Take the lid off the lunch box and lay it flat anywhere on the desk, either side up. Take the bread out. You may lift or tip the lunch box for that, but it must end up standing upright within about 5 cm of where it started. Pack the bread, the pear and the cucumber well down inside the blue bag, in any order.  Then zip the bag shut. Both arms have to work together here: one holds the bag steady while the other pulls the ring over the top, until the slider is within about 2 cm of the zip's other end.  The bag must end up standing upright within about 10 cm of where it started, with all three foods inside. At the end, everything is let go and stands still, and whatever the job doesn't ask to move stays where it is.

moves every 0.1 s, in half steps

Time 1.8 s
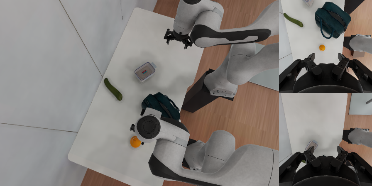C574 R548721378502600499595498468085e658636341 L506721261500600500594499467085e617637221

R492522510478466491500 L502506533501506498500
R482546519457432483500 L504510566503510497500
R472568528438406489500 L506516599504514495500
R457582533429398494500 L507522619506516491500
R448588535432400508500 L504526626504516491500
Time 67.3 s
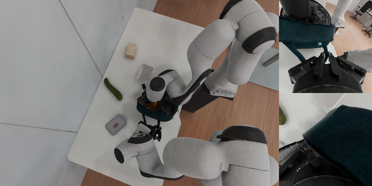C574 R519781314500600500593500536077e592636350 L525765272558570542578468447014e568630235

hold
hold
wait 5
R507472498
R515446495
R523432492500528500500
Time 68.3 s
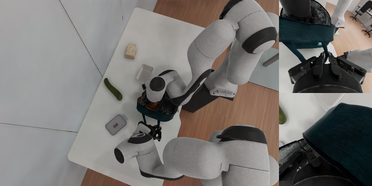C574 R519779313500600498594500534077e593636349 L525765272558570542578468447014e568630235

R529422496502556501500
R528424505504586500500
R526430510507606498500
R523410507505580498500
R517390500503548499500
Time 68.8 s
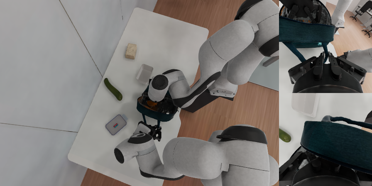C574 R520769312500600499599500486077e605632345 L525765272558570542578468447014e568630235

R515356495503522499500
R511328489502510501500
R498326521
R487338555
R471380607
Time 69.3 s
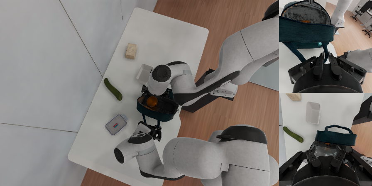C574 R517742317498600502598502478077e623630340 L525765272558570542578468447014e568630235

R460422641494498498500
R452456662493498495500
R447474668494496493500
R441484668497494492500
R435490661497494492500
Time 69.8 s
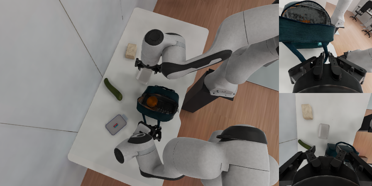C574 R508734350497600502597503477077e621629344 L525765272558570542578468447014e568630235

R428506656495494491505
R426520656494494493505
R428546652494492493506
R426564649494492493500
R426588641495492496500
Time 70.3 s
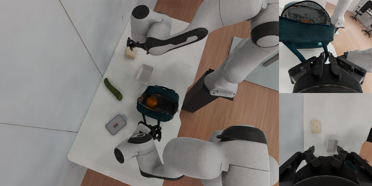C574 R497740381499600502597501477083e605632356 L525765272558570542578468447014e568630235

R424602633494494498500
R429614620494494500500
R433620611494494500500
R445616586496494500500
R454612563496494500500e416564555
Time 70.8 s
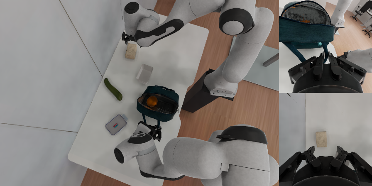C574 R488763403500600501597500476083e587641371 L525765272558570542578468447014e568630235

R465570534497494501500e445544530
R473530513498492499500
R478496500499492502500
R483476495499492502500
R486472497499494502500
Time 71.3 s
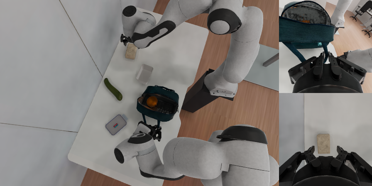C574 R485773406500600500597500477083e580647375 L525765272558570542578468447014e568630235

R492476499
R496480499
R503486497
R506490496
R507494494
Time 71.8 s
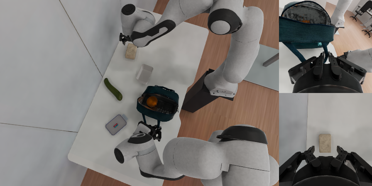C574 R484770407500600500598500480083e581646375 L525765272558570542578468447014e568630235

R504498495
R502500494
R502502494
R501502496
hold
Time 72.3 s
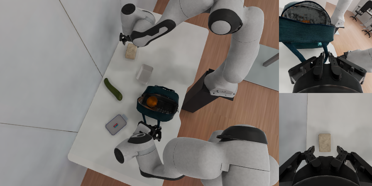C574 R484770406500600500598500479083e581646375 L525765272558570542578468447014e568630235

hold
hold
hold
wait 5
R497520503502496501500
R494540504502490501500
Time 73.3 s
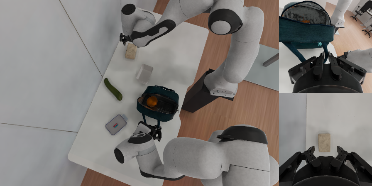C574 R485770406501600499598499480083e581646375 L525764272558570542578468447014e568630235

R491560505502490501500
R489578506502492501500
R486584508
R484584509
R484576509
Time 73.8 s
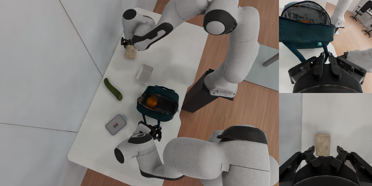C574 R486780405501600498598499483083e577650377 L525764272558570542578468447014e568630235

R483566511
R482546512
R482530514
R482518514
R480514514506498502500
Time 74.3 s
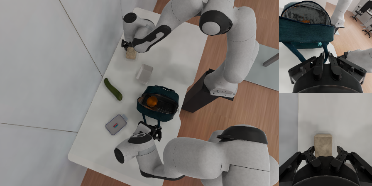C574 R486786405501600499599499484083e575652378 L525765272558570542578468447014e568630235

R480514512504498501460
R486514508502500501460
R492512503500502500460
R496506500500504500460
R498502499500502500460
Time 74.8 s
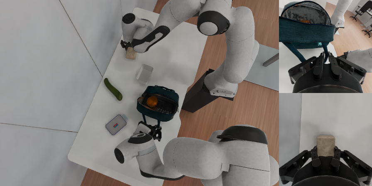C574 R484787407500600500599500485053e573654379 L525765272558570542578468447014e568630235

R501502498500502500460
R501502498500502500460
hold
hold
hold
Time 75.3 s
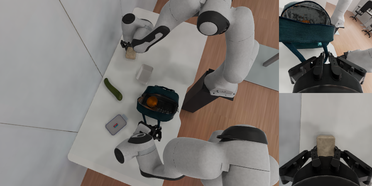C574 R483787407500600500599500484053e574654379 L525765272558570542578468447014e568630235

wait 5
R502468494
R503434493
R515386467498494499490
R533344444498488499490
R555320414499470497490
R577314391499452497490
